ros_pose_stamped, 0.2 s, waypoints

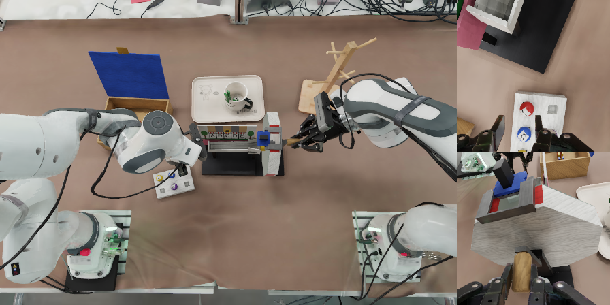R 282 -181 205, -12 67 -73, 98 -1 -17, 23. L 234 212 103, 0 1 -100, -93 -37 -1, 38. Camera -43 27 1046, 32 1 -95, 0 -100 -1
right_pose: {position: {x: 0.2820, y: -0.1806, z: 0.2047}, orientation: {x: -0.683, y: -0.632, z: -0.197, w: 0.309}}
right_gripper: {position: 0.0234}
left_pose: {position: {x: 0.2339, y: 0.2116, z: 0.1035}, orientation: {x: -0.829, y: 0.560, z: 0.000, w: 0.005}}
left_gripper: {position: 0.0377}

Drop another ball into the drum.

right_pose: {position: {x: 0.2798, y: -0.1808, z: 0.2079}, orientation: {x: -0.685, y: -0.628, z: -0.198, w: 0.312}}
right_gripper: {position: 0.0003}
left_pose: {position: {x: 0.2265, y: 0.2167, z: 0.0811}, orientation: {x: -0.826, y: 0.564, z: 0.000, w: 0.000}}
left_gripper: {position: 0.0385}
